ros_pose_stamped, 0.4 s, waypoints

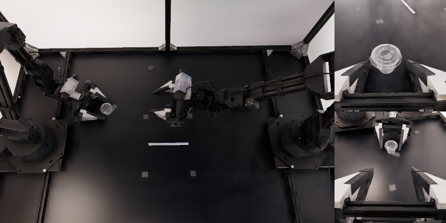R 106 45 151, 18 90 -39, 98 -20 -1, 60. L 138 240 16, -28 -89 -35, -95 30 0, 60. Camera -246 9 881, 40 -1 -92, -2 -100 0
right_pose: {position: {x: 0.1057, y: 0.0450, z: 0.1506}, orientation: {x: -0.646, y: -0.526, z: -0.426, w: 0.352}}
right_gripper: {position: 0.0602}
left_pose: {position: {x: 0.1375, y: 0.2400, z: 0.0164}, orientation: {x: 0.485, y: -0.662, z: 0.337, w: 0.461}}
left_gripper: {position: 0.0602}

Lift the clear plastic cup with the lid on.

right_pose: {position: {x: 0.1055, y: 0.0449, z: 0.1504}, orientation: {x: -0.646, y: -0.526, z: -0.426, w: 0.352}}
left_pose: {position: {x: 0.1381, y: 0.2395, z: 0.0134}, orientation: {x: 0.486, y: -0.660, z: 0.338, w: 0.462}}
